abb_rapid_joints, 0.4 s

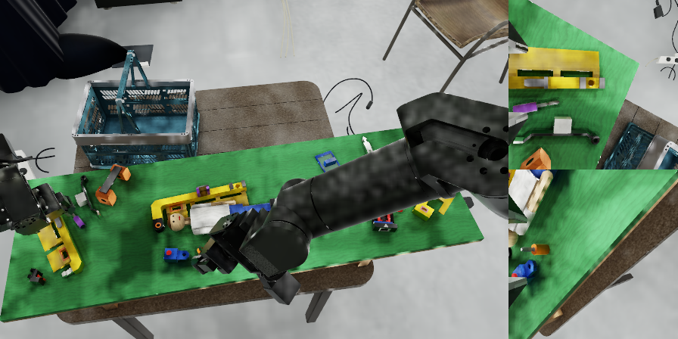R joints -100 -8 133 -96 52 -11 25, 447 75 209, 34 37 -86, -73 68 0, 56. L joints -51 48 -48 -69 122 49 66, 562 380 220, 31 14 -94, 42 -91 0, 58. Camera 143 37 937, 54 -9 -84, -17 -99 0
T_ROB_R: MoveAbsJ [-99.9,-8.3,132.6,-95.8,51.9,-10.5,25.2], vmax, fine, tool0;
T_ROB_R: g_MoveTo 55.6;
T_ROB_L: MoveAbsJ [-50.6,47.9,-48.4,-69.3,121.6,49.2,65.6], vmax, fine, tool0;
T_ROB_L: g_MoveTo 57.9;

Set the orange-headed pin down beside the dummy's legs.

T_ROB_R: MoveAbsJ [-91.7,-7.1,129.9,-87.0,59.8,-14.8,22.3], vmax, fine, tool0;
T_ROB_R: g_MoveTo 37.9;
T_ROB_L: g_MoveTo 58.2;
